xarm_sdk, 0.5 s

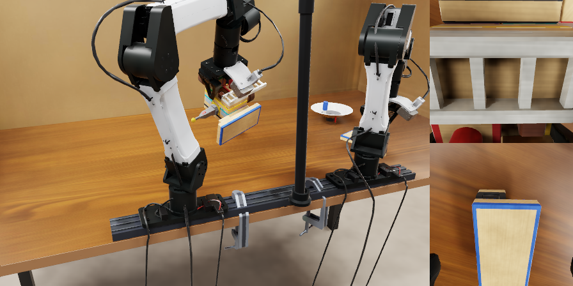R 128 -393 103, 4 3 -100, -36 93 1, 95. L 176 95 248, 41 -6 -91, -33 92 -20, 63. Camera -722 420 517, 87 -30 -40, -33 -95 -1
right.set_servo_cartesian([128.4, -393.2, 103.4, 179.4, 2.4, -159.2])
right.set_gripper_position(844)
left.set_servo_cartesian([176.2, 94.6, 247.7, -167.4, 20.9, -155.9])
left.set_gripper_position(561)

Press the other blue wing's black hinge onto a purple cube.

right.set_servo_cartesian([120.9, -392.5, 100.9, 179.8, 0.3, -159.9])
right.set_gripper_position(848)
left.set_servo_cartesian([176.2, 94.6, 247.5, -167.4, 20.9, -155.9])
left.set_gripper_position(202)
